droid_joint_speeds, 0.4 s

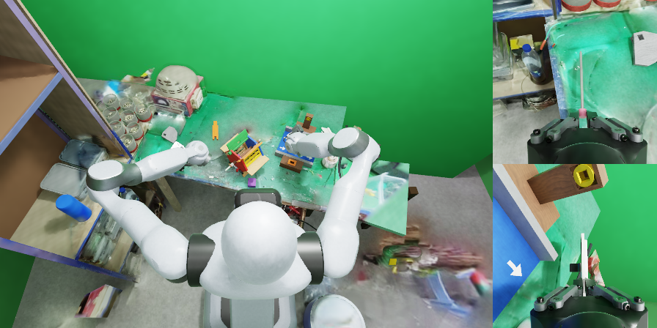R joints 36 68 -118 74 126 -36 58, 647 -419 83, 46 -71 -53, 21 -49 84, 4. L joints -24 -42 82 -96 -151 -34 -77, 519 341 54, 28 45 -85, 89 -45 6, 11. Camera -128 30 1247, 48 -2 -88, -2 -100 1

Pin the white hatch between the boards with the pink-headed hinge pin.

[0.51, 0.00, -0.31, 0.45, -0.34, -0.08, -0.59, 1.00, 0.08, 0.48, -0.19, -0.35, 0.04, 0.46, 0.36, 1.00]
